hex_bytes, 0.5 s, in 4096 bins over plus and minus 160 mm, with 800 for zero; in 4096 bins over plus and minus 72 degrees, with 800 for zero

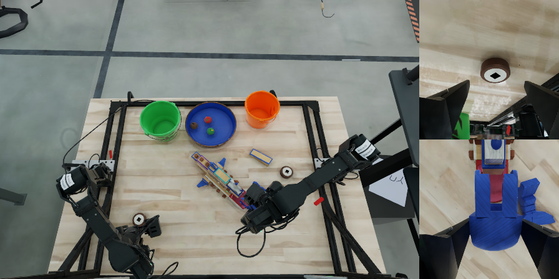R 160 910 164, -18 97 18, 69 0 72, 60. L -285 964 110, -13 87 47, -97 0 -25, 72. Camera 1021, -1 90 43, 100 2 0

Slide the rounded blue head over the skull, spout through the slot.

8577F387F8007FF7F7724800800800800800800197
